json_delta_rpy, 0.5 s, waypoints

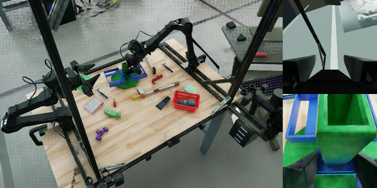R 181 -27 67, 11 70 -71, 99 -17 -1, 42. L -36 244 367, -15 -92 35, 95 -4 29, 56. Camera -791 462 1036, 57 -36 -74, -53 -85 0

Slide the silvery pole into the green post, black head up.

{"right": {"position": {"x": -1.2, "y": -47.8, "z": 22.6}, "rotation": {"roll": -2.3, "pitch": 1.4, "yaw": -3.9}, "grip": 0.72}, "left": {"position": {"x": 6.2, "y": -12.3, "z": -47.6}, "rotation": {"roll": 12.7, "pitch": 8.5, "yaw": 10.6}, "grip": 0.64}}
